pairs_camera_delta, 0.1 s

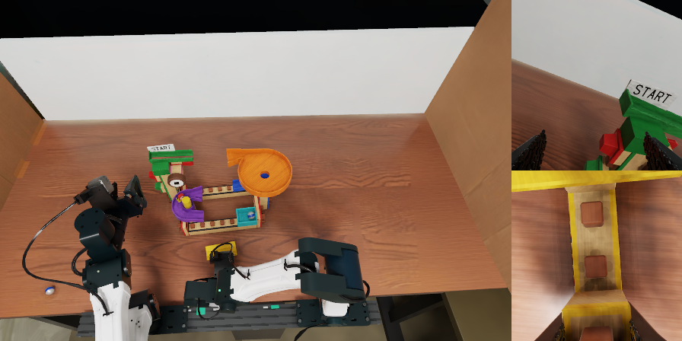R -87 326 896, -11 18 98, 98 -15 13, 31. L -337 36 797, -7 -75 65, 93 -28 -22, 64. Camera 964, 0 -56 -83

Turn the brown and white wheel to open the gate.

R: position x=+8 y=+5 z=+5 rotation rx=+0.1 ry=+1.0 rz=-0.6 grip=-31 | L: position x=+0 y=+0 z=+0 rotation rx=+0.1 ry=+0.0 rz=+0.1
